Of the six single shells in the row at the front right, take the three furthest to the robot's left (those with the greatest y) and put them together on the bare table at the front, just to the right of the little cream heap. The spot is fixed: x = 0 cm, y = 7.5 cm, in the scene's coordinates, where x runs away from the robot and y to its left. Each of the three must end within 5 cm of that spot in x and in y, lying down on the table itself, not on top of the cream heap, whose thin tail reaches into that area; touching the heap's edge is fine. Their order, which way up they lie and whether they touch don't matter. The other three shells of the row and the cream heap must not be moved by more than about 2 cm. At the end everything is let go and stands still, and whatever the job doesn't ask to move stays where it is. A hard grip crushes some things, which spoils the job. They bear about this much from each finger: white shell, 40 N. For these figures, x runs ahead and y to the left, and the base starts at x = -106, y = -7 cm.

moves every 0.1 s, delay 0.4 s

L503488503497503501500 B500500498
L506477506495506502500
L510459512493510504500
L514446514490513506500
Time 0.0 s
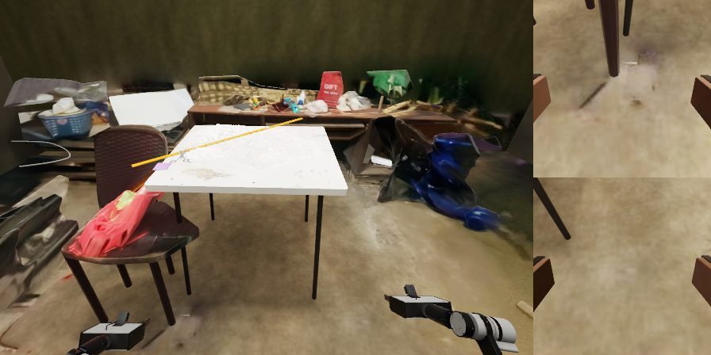C529 R621706394499569573600501501074e627666256 L394715379502569572600499498074e382669243 E500530

L515439518490514506500
L514438518489514506500
L515436519489515506500
L515436520490515506500
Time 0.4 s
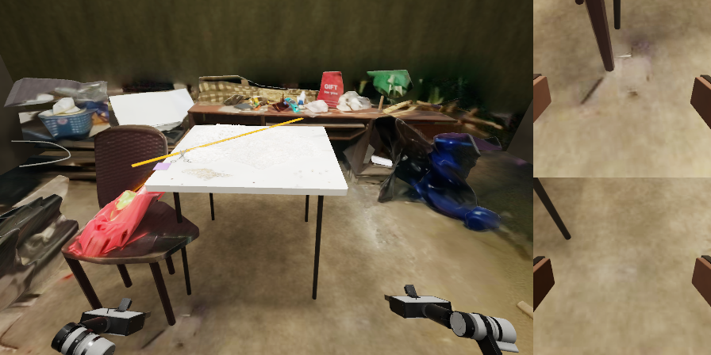C529 R621706394499569573600501501074e627666256 L398700381507578562599504484074e375665257 E500530

L515436519490514506500
L515436518489514506500
L515436519489514506500
L515437518489514506500
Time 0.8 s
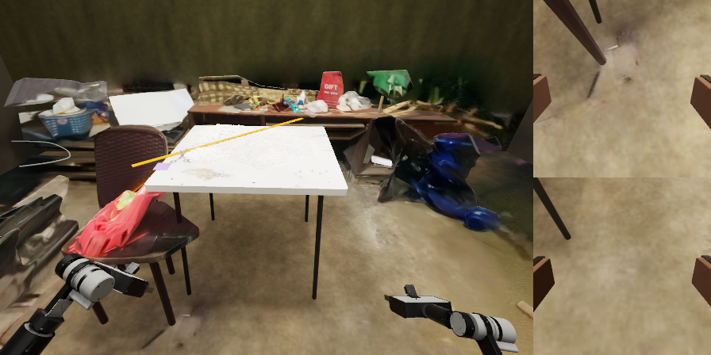C529 R621706394499569573600501501074e627666256 L405671389511590542590509458074e370649292 E500530

L516436518489515506500
L516436517489515506500
L514439516489514506500
L514440516490513505500
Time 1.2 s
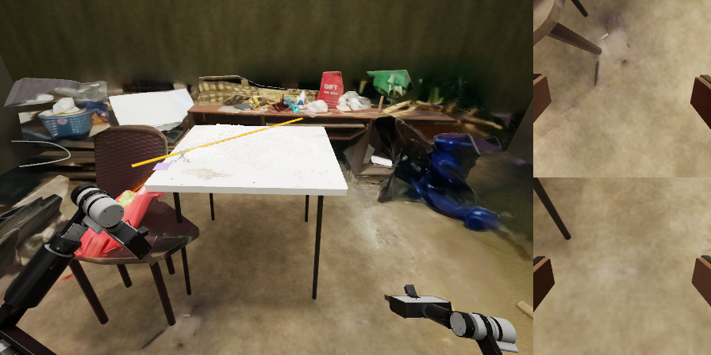C529 R621706394499569573600501501074e627666256 L412644395508597521578507437074e376623320 E500530

L511453512492510504500
L508467508494507503500
L505483504498503501500e514479505
L502495501e507498501
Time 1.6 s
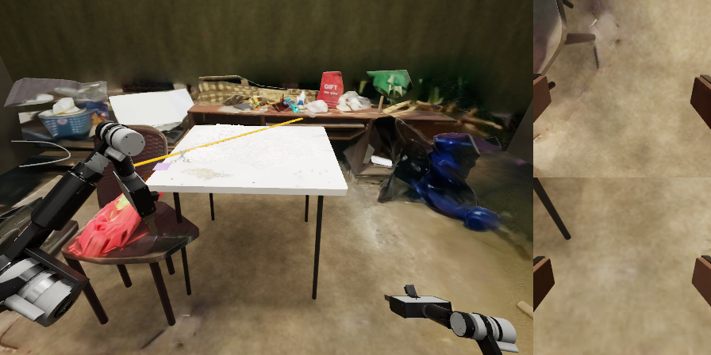C529 R621706394499569573600501501074e627666256 L418619401502600504562501422074e385596336 E500530

hold
hold
hold
B505500494
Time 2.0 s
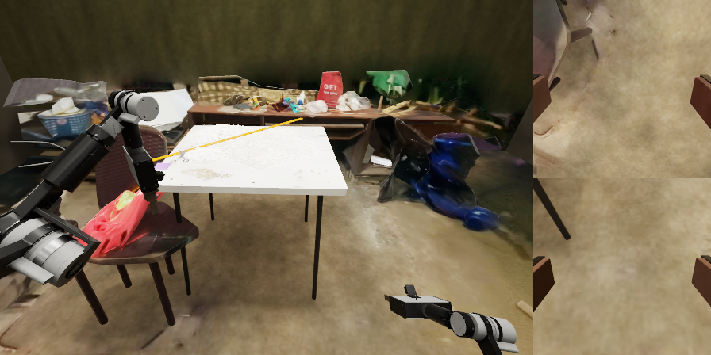C529 R621706394499569573600501501074e627666256 L419613403501600500559500419074e390584339 E500530

B510499489
B515499486
B518499482
B520498480
B520498480
B520498479
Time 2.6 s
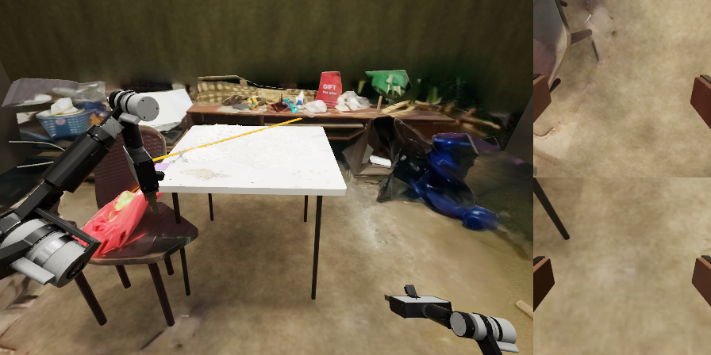C529 R622706394499569573600501500074e627666256 L421613404501600500558500419074e391584341 E500530

B520498480
B520497479
B520497479
B520497479
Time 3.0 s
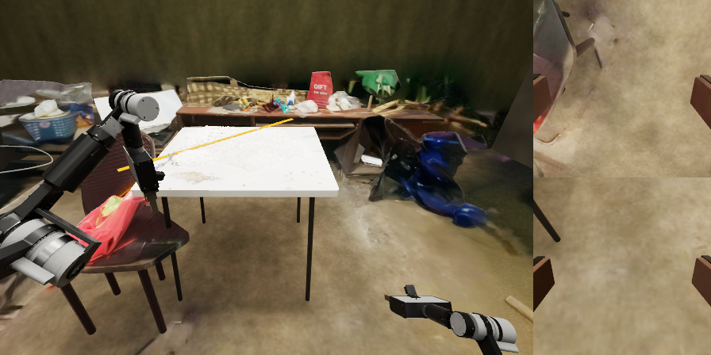C530 R618705393500569573600501499074e621665254 L417612406501600500557500418074e386583343 E500530

B520497480
B520498480
B520498480
B521498479
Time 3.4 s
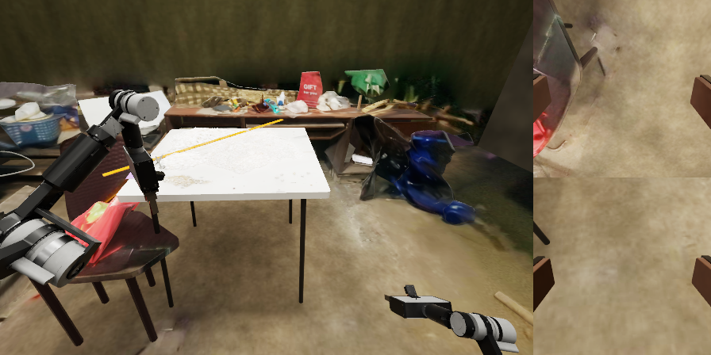C530 R619704394499569573600501501074e624665255 L417611403501600500559500419074e388582340 E500530

B521497479
B521497479
B520497479
B520497480
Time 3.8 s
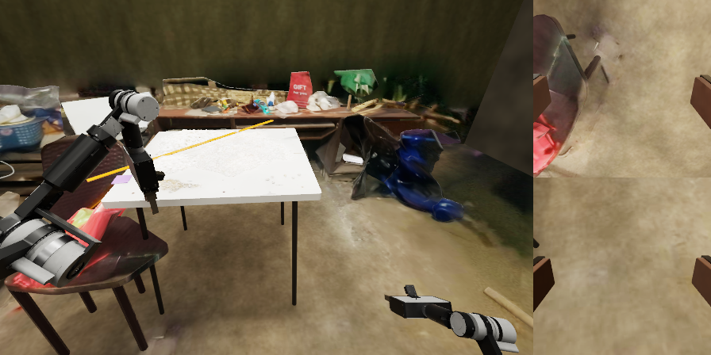C530 R619705395499569573600501501074e625665257 L418612404501600500559500419074e389583341 E500530

B520498480
B520498480
B520498479
B520498479
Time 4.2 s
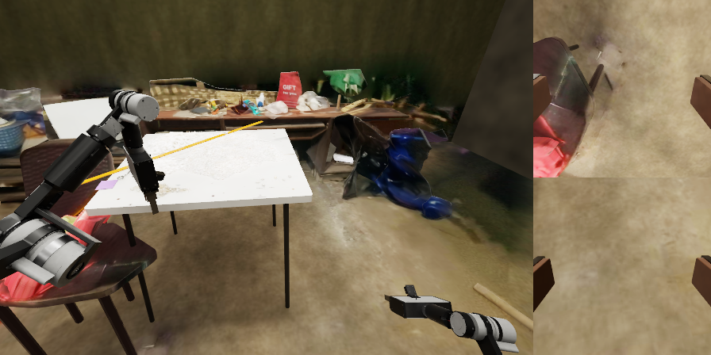C529 R623702397500569573600501500074e627662259 L422609409501600500558500418074e392580345 E500530

B520497479
B521497479
B521497480
B521498480
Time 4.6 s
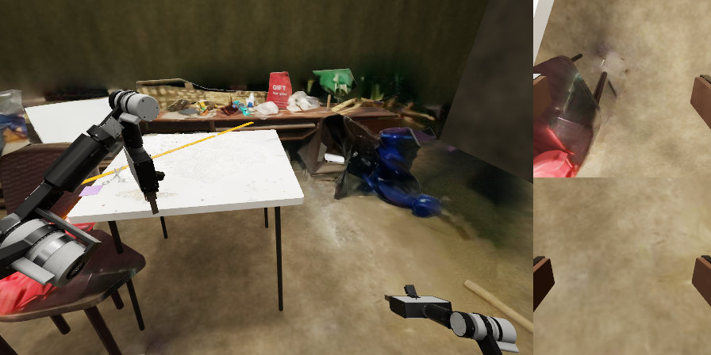C530 R619703397499569573600501500074e624664258 L418610407501600500558500419074e388581344 E500530

B521498480
B520498479
B520498479
B520498479
